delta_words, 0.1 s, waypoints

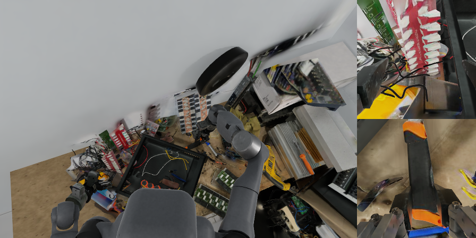R 139 1327 552, -27 95 -14, -47 0 88, 30. L -338 1163 331, 27 59 76, 94 2 -35, 88. Camera 1351, 2 88 48, 100 -2 0

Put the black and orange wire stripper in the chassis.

R right 5 up 44 away 9 tipaway 0 close 30
